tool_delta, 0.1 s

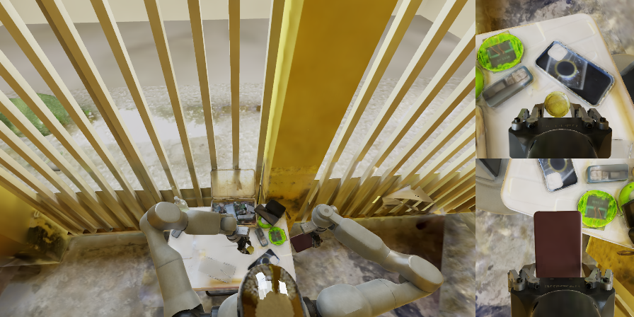R 342 1175 432, 0 100 5, -33 -4 94, 79. L 33 1265 410, 40 91 -10, -24 0 -97, 44. Camera 1333, -2 76 65, 100 3 0

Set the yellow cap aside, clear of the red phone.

R531517512500497490459 L471492494499500503456
